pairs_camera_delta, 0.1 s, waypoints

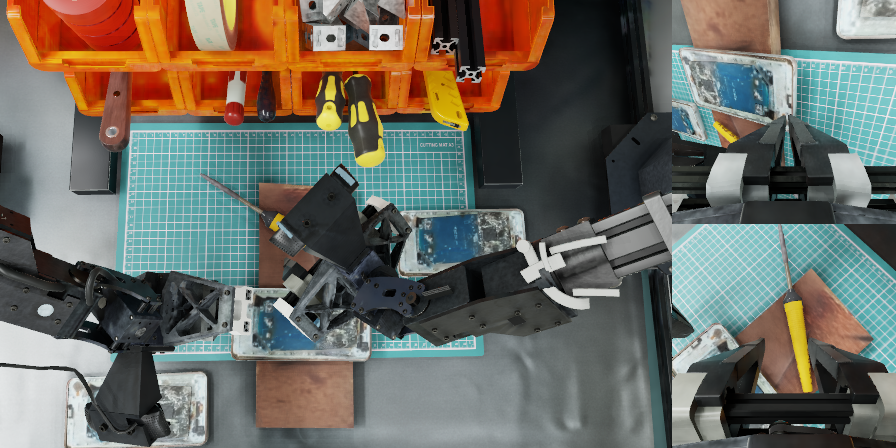R -32 26 615, -53 -22 82, 66 -72 23, 39. L -126 99 618, 40 20 89, -92 5 39, 0. Camera 689, 3 -18 -98

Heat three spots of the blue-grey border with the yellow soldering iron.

R: position x=-4 y=-9 z=+15 rotation rx=+5.2 ry=-1.3 rz=-4.7 | L: position x=+0 y=+0 z=+0 rotation rx=-0.6 ry=+0.2 rz=-0.5
